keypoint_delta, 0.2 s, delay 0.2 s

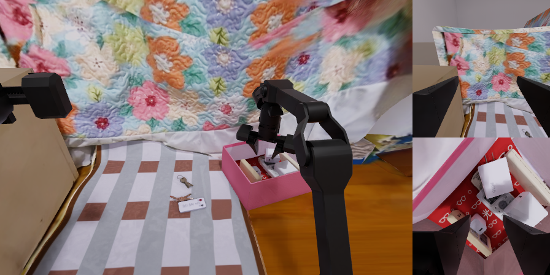R 197 460 598, 8 99 15, 90 0 -45, 48. L -303 124 359, -12 -4 99, 99 1 12, 86. Camera 569, 0 55 84, 100 0 0

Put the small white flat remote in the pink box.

R500486500487500507513500494 L500501504500503499500504500
